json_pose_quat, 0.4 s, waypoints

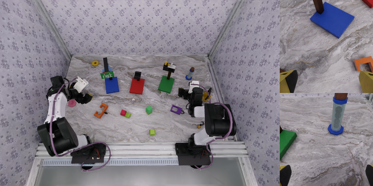R 379 -331 70, 89 -9 -45, -8 -100 4, 93. L 314 330 146, 56 -39 -73, -66 -75 -11, 77. Camera -169 -1 957, 50 0 -86, 0 -100 -1
{"right": {"position": [0.379, -0.331, 0.070], "rotation": [0.037, 0.850, -0.026, 0.525], "gripper": 0.093}, "left": {"position": [0.314, 0.330, 0.146], "rotation": [0.083, 0.863, -0.347, 0.358], "gripper": 0.077}}

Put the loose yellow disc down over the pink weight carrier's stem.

{"right": {"rotation": [0.037, 0.850, -0.027, 0.526]}, "left": {"position": [0.385, 0.355, 0.158], "rotation": [0.009, 0.860, -0.298, 0.414]}}
